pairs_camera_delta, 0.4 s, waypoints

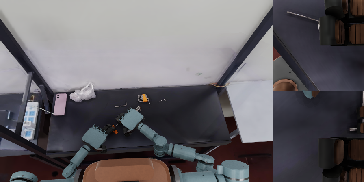R -58 219 1299, 12 59 80, 37 72 -59, 75, tips -75 -64 115, -93 -150 119, -70 -163 116, -14 -82 62, 6 -92 54. L -188 302 1261, -4 60 80, 16 -78 60, 119, tips -80 58 118, -107 190 104, -82 203 99, -12 82 61, 8 92 53. Camera 1284, 1 -45 -89

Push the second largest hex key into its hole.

R: position x=+2 y=-2 z=+1 rotation rx=+0.1 ry=+0.1 rz=-0.1 grip=+2 index index_x=+0 index_y=+1 index_z=+0 middle middle_x=+0 middle_y=+0 middle_z=+0 ring ring_x=+0 ring_y=+0 ring_z=+0 | L: position x=+1 y=+0 z=+1 rotation rx=-0.2 ry=+0.1 rz=+0.1 grip=-2 thumb thumb_x=-1 thumb_y=+0 thumb_z=+0 index index_x=+0 index_y=-1 index_z=+0 middle middle_x=+0 middle_y=-1 middle_z=+0 ring ring_x=+0 ring_y=+0 ring_z=+0 little little_x=+0 little_y=+0 little_z=+0
